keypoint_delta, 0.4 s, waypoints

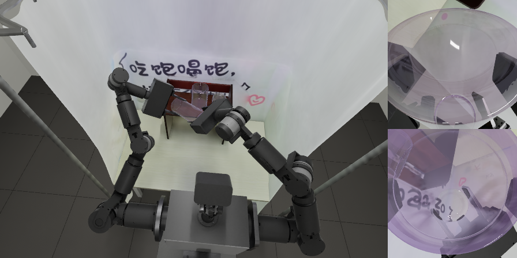R 33 756 579, -42 73 53, -67 15 -73, 86. L -45 787 657, 85 53 5, 40 -70 60, 65. Camera 1310, 2 83 56, 100 -2 0

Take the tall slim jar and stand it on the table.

R495509508484504480518496518 L500500500498504497502497503
